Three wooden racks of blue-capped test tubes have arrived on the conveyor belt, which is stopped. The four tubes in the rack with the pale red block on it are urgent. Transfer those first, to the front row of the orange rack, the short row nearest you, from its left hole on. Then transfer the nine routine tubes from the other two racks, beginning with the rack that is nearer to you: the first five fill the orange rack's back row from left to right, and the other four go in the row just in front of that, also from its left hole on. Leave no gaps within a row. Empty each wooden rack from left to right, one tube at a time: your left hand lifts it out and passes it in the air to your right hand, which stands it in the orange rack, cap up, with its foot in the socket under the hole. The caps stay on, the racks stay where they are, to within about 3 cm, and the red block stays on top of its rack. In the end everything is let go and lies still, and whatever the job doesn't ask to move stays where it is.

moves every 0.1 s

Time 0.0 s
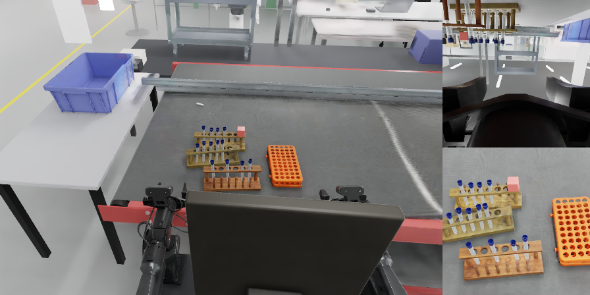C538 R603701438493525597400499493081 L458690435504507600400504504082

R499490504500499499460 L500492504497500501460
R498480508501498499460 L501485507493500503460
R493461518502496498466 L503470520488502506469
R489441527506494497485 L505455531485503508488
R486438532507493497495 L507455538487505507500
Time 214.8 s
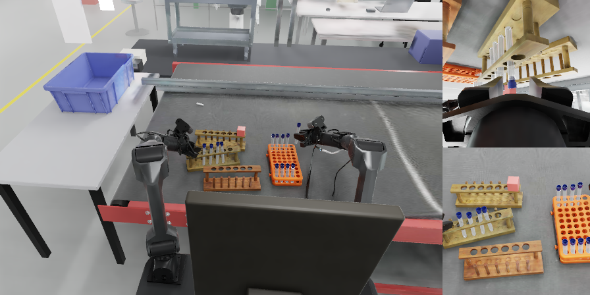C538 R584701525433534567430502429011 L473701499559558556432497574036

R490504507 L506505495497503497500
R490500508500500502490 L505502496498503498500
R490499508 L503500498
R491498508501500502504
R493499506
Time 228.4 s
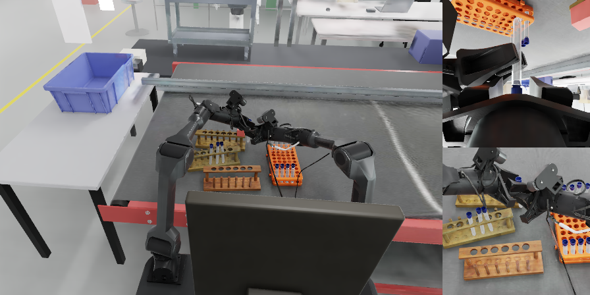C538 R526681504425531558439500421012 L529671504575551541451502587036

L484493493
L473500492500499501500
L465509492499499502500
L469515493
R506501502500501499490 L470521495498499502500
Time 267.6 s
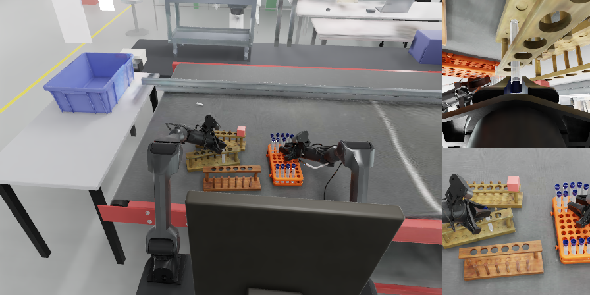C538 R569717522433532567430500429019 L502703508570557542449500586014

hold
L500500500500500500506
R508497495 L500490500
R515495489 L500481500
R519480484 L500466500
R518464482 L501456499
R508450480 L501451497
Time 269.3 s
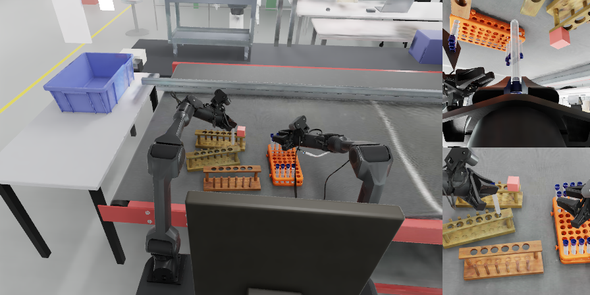C538 R555685501425530559439503421028 L514670500572559537453502588014

R470493489497501501507 L538496510503497499500
R478496493497502501500 L536501512502497499500
R486500497497503500500 L531503513502496500500
R491503500497504500500 L525502514502496500500
R494505502496504500500 L520500514503496499500
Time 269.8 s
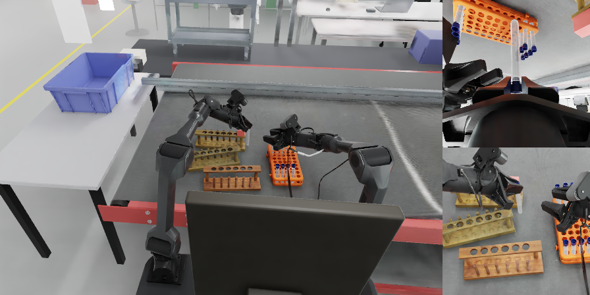C538 R546681496423529556442503419032 L528671500573559535455502589014

R496505503496504500500 L516498514504496499500
R499506505497505499500 L509497515504495499500
R501506506497505499500 L507497514504495499500
R502507506498504499500 L507496514504495499500
R503507507498504499500 L508496514504495499500
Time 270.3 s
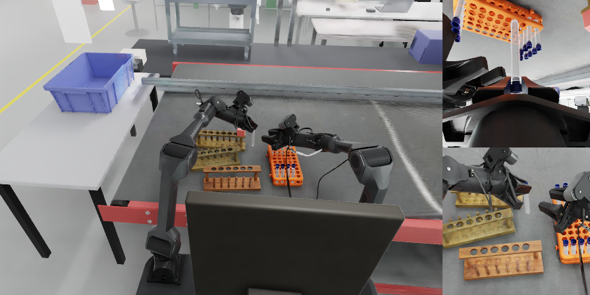C538 R544680495423529556441501419032 L533672500573559535455503589014

R503508507498504499500 L508496514504496499500
R503508507498504499500 L508496514504496499500
R502507506498504499500 L507496514505496499500
R501506504498503499500 L505495513505495499500
R500505502 L502495513505495499500
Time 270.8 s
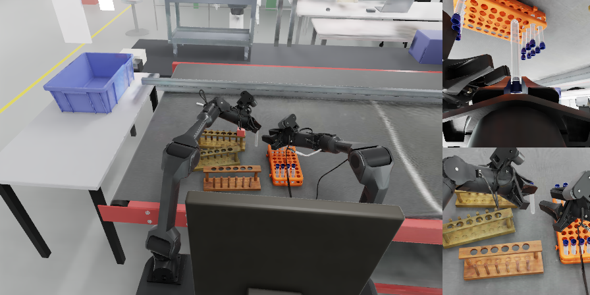C538 R545681497425531559438501421032 L536673500573559534455503589014

R500504501 L500494514505495499500
R500503501 L499494514504495499500
R500502500 L499494514504495499500
R500501500 L499494514505495499500
L499496511504496499500
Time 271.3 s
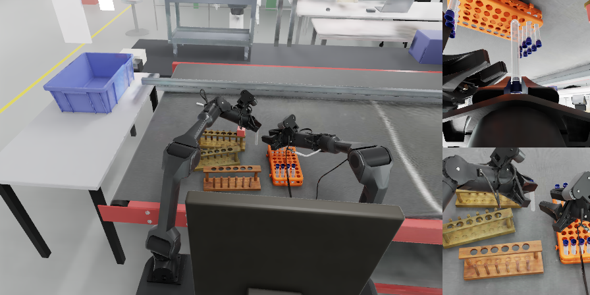C538 R545682497425531559438501421032 L536672502572558538453501588014

L499497507503498499500
L500498504
L500499502
hold
hold
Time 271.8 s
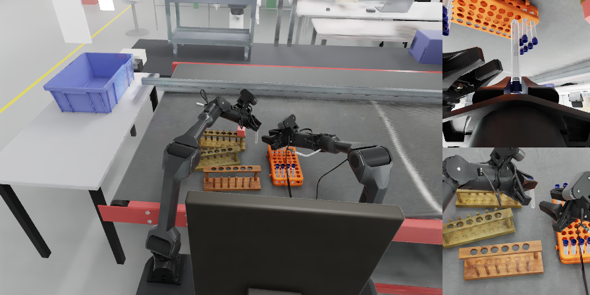C538 R545682497425531559438500421032 L536672503572557540452500588014

hold
R493499504 L500500500499500502500
R486498508 L500501500498500504500
R479496513 L500502498498500504500
R477493516 L500504496497501503500
R480493516 L501504496
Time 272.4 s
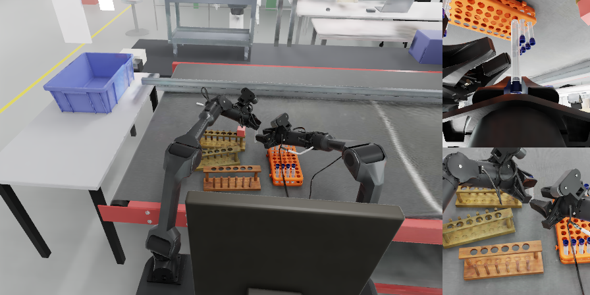C538 R538683500425532558438499421032 L536671504570559540451499587014

R483493515 L500503497
R490494510 L500502497
R495493505 L500501498
R499493502503499500475
R500492501503499500475
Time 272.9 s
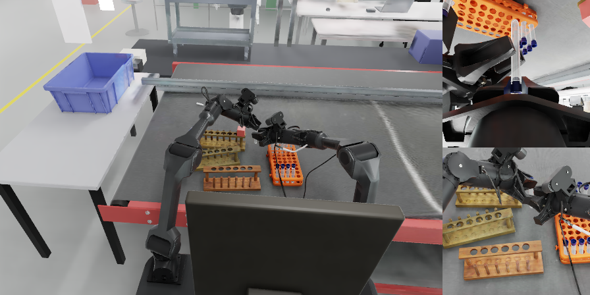C538 R535684503425533558438498422015 L536672504570561539452500588014

R500491501503499499488
R501491501
R501491501
R501492501
R501493501 L500501499500500500522
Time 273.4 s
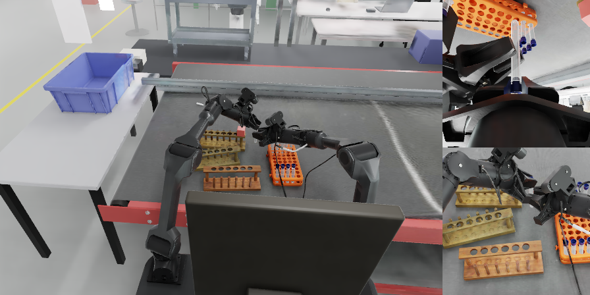C538 R535683504425533558439500421011 L536671504570560539452499588019

R500494500 L500502499500500500523
R500496499 L500502499500500500512
R500499498
hold
L500497500
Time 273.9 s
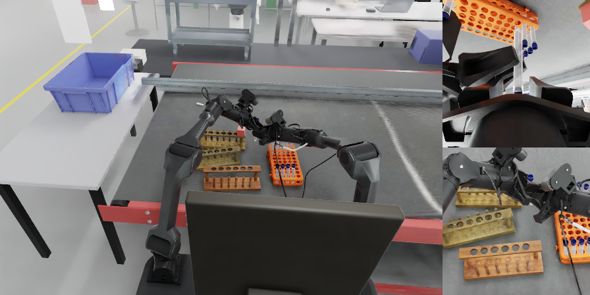C538 R535682504425532558439501421011 L536673503569561538452500588036

L500497500
L493494497
L485491494
L473491491501498499500
L463492489500496500500
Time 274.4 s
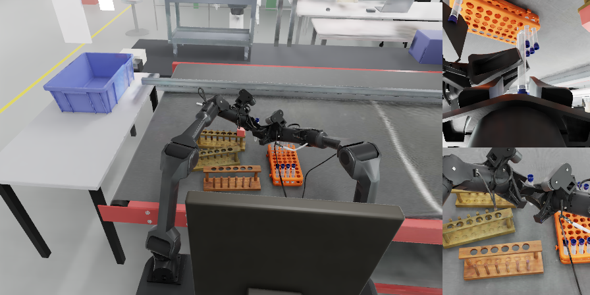C538 R535682504425532558439501421011 L532671499570561538452500588036

L467495493500495500500
R508501503 L465498494500494500500
R515502505500501500490 L462501493500494500500
R517502505 L464503493500494500500
R526503507500502500504 L462503493500493500500
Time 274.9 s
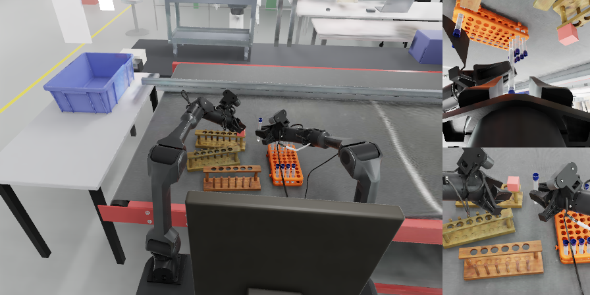C538 R539682505426531560437500422011 L517668495566561544445499584036

R533503509 L460505493500493500500
R533503509500501499490 L463506493499494500500
R535504509500501499490 L465507494499494500500
R536505509500501499504 L464507494498494500500
R535504509499501500500 L467508494498494500500
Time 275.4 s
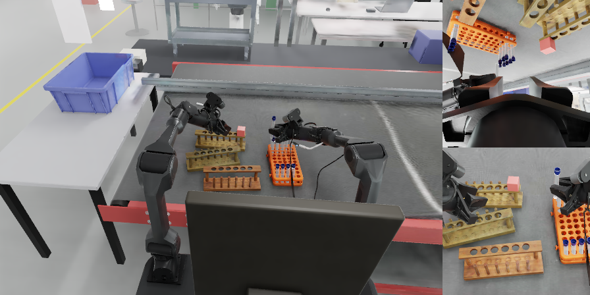C538 R554683509428531562435501424011 L502667490562560551438497579036

R537505511499502500490 L473509495497495499500
R538506512 L478510496497497499500
R537506513499502501504 L483510498497498499500
R537508514 L489511500496499500500
R538511515498502501490 L495511501496500500500
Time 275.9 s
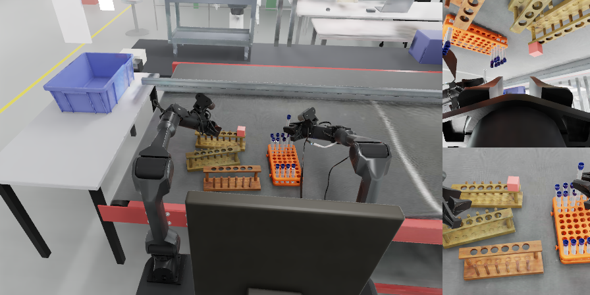C538 R570684514430532564433502426011 L494666488559559555434496575036

R535511514 L498512501495500500500
R527523512499502501504 L499512501495501500500
R518532511 L499513501495501500500
R511532510499501501490 L499513501495501500500
R503531508 L499512501496501500500
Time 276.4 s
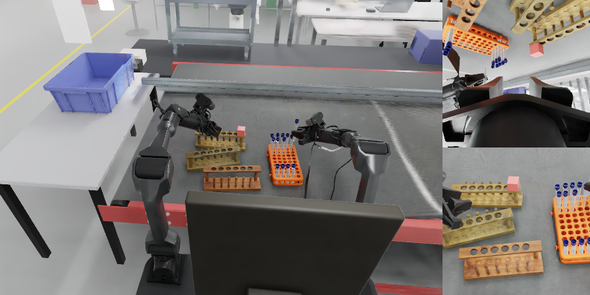C538 R579692518432533565431503427011 L495667488560559554435497576036

R498528507499501503504 L500510502496500500500
R495525506 L500507501
R494521505499500502490 L500504500
R494517504
R492512505499499502504
